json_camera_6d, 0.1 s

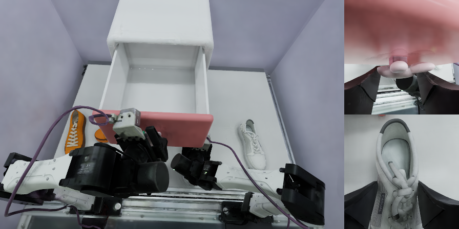R 95 149 840, 8 -52 85, 99 11 -3, 61. L -50 77 561, 24 -52 82, 91 -17 -37, 56. Camera 894, 2 -52 -85
{"right": {"position": [0.095, 0.149, 0.840], "rotation": [0.083, -0.847, -0.524, 0.993, 0.115, -0.027], "gripper": 0.061}, "left": {"position": [-0.050, 0.077, 0.561], "rotation": [-0.330, -0.838, -0.434, 0.913, -0.167, -0.373], "gripper": 0.056}}

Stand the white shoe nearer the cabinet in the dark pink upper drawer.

{"right": {"position": [0.141, 0.146, 0.815], "rotation": [0.094, -0.819, -0.566, 0.991, 0.132, -0.026], "gripper": 0.019}, "left": {"position": [-0.051, 0.076, 0.563], "rotation": [-0.283, -0.840, -0.463, 0.932, -0.127, -0.339], "gripper": 0.050}}
